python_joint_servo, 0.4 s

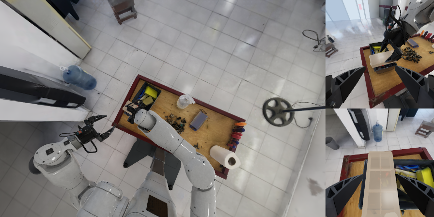R joints -1 -107 -13 -58 87 44 10, 374 334 136, 7 57 -82, 99 -13 0, 89. L joints 130 -64 -168 -128 -16 49 -83, 253 414 243, 76 -31 -57, -38 -93 0, 90. Camera 374 115 853, 14 7 -99, 41 -91 0
right.servo_j([-0.025, -1.874, -0.219, -1.015, 1.523, 0.776, 0.174])
right.gripper.move(0.089)
left.servo_j([2.268, -1.115, -2.926, -2.241, -0.284, 0.851, -1.445])
left.gripper.move(0.090)

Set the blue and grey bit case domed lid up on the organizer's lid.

right.servo_j([0.053, -1.875, -0.240, -1.028, 1.603, 0.773, 0.178])
right.gripper.move(0.090)
